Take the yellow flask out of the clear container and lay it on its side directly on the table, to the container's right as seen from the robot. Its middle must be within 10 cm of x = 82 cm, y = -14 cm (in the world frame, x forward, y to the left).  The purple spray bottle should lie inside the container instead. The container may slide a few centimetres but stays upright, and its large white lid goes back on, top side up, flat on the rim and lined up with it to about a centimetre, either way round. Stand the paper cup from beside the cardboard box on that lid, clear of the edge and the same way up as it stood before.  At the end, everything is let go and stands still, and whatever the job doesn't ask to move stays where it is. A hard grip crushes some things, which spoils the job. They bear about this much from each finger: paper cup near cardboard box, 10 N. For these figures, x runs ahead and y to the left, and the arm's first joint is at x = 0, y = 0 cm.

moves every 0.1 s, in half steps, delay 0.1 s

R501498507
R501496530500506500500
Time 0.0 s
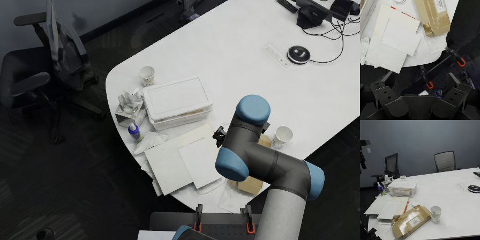C563 R546711324498600499576501435085

R499492567500512500500
R496492611500518500500
R487496658499526498500
R475508701499532498500
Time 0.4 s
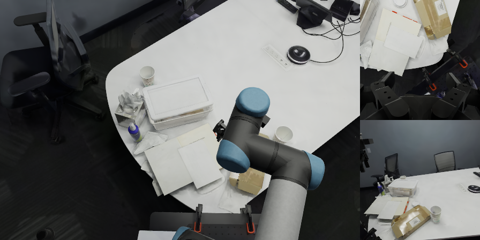C563 R546710331498600499573501431085

R457526738499538498500
R435550766500542497500
R441548710499532498500
R422572717500534497500
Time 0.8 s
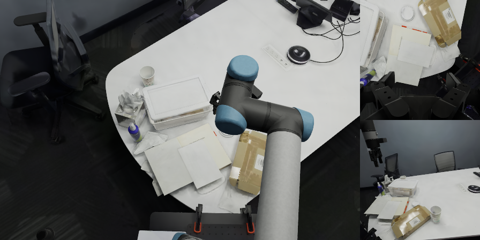C563 R542711357499600499562500421085

R402596721499536498500
R416582674500528500500
R395604683500530500500
R379622680500532500500
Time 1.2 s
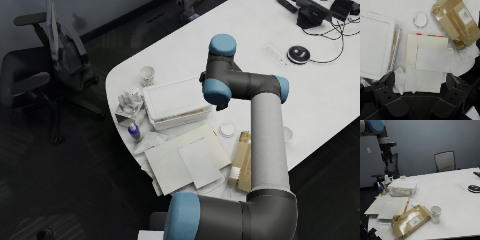C563 R532720382499600499550500414085

R364640676502532499500
R389616637500526500500
R389616618500524500500
R404604594500520500500
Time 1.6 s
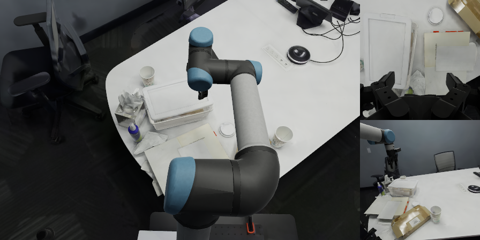C563 R519734403499600500539500408085

R421586570499516498500
R443562547499510498500
R463540527499506498500
R480524513
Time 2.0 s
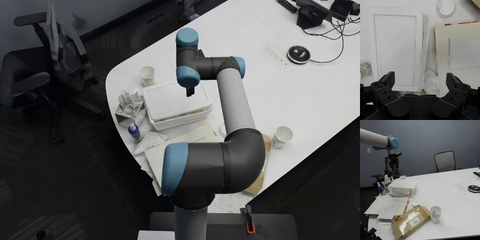C563 R509745413500600500532500405085

R489514506
R494510502
R496506501
R497506500
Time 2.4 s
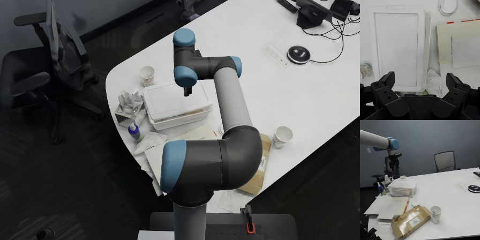C563 R507746414500600500532500405085

hold
hold
hold
hold
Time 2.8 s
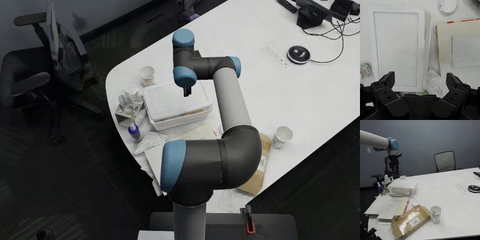C563 R507747414500600500532500405085

hold
R508522504
R522580515501500502500
R543654525502502503500
R562718527
R572746520504502505500
R559696510
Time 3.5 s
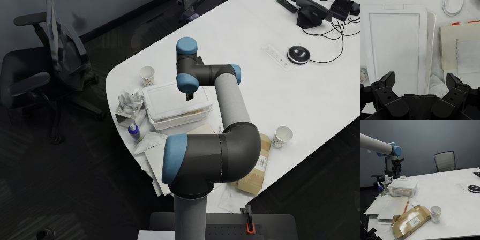C563 R511762416500600501531501405085

R547658501
R532598498
R520560497
R513532497
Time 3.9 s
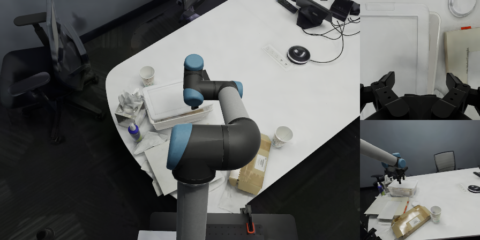C563 R517783417498600502531502405085

R508518497
R505510496
R503506498
R503504498
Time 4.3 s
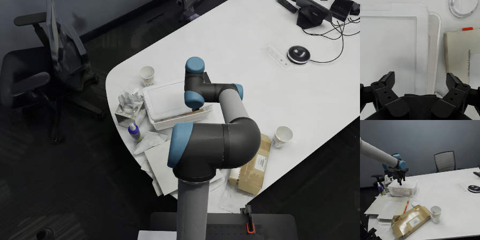C563 R518785417498600502531502405085

hold
hold
hold
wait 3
R498510501500500500460
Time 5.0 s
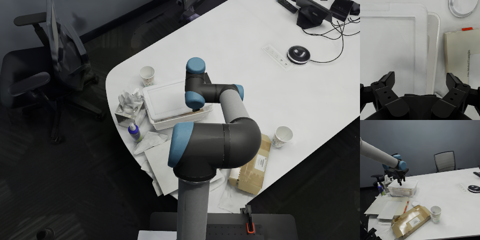C563 R518786417498600502531502405085

R498522501500500500460
R498534501500500500460
R499540498
R499540498500500500460
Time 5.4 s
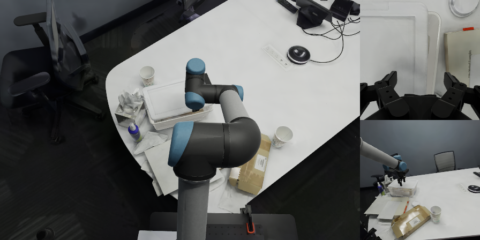C563 R518788417498600502531502405071

R499538498500500500474
R499534498500500500488
R497530500500500500493
R497528500
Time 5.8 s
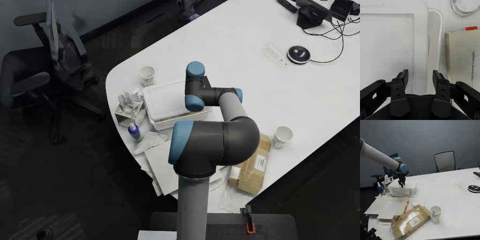C563 R518792417498600502531502405040

R497520500
R497514500
R499508498
R499504498
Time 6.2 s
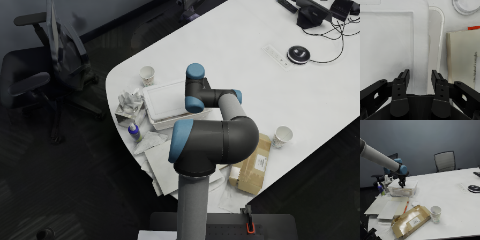C563 R518795417498600502531502405038

R499502498500500500462
R498500501500500500462
R498500501500500500462
hold
